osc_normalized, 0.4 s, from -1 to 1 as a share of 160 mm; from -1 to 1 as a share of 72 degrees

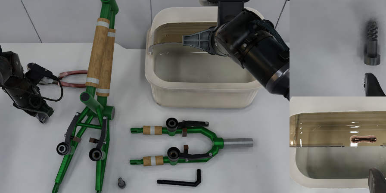R 468 -129 319, 64 -1 -76, -2 -100 -1, 12. L 436 360 63, 0 0 -100, -49 -87 0, 28. Camera -13 -8 852, 54 6 -84, 3 -100 -5

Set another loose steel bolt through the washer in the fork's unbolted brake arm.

[0.000, 0.000, 0.000, 0.000, 0.000, 0.000, 0.76, 0.083, -0.017, -0.148, 0.000, -0.003, 0.022, 0.45]
